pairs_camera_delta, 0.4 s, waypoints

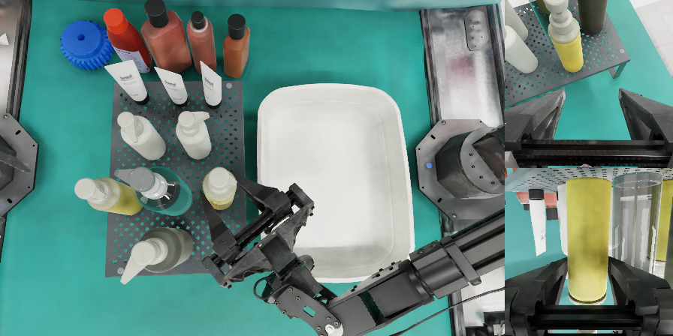R -41 32 463, -64 -67 37, -76 62 -19, 40. L -291 27 402, 65 38 65, -34 92 -20, 57. Camera 691, 5 -18 -98

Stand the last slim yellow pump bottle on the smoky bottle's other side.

R: position x=+1 y=+5 z=+18 rotation rx=+1.1 ry=+2.0 rz=-0.8 grip=-40 | L: position x=+0 y=+0 z=+0 rotation rx=+0.2 ry=+0.1 rz=+0.0 grip=-1
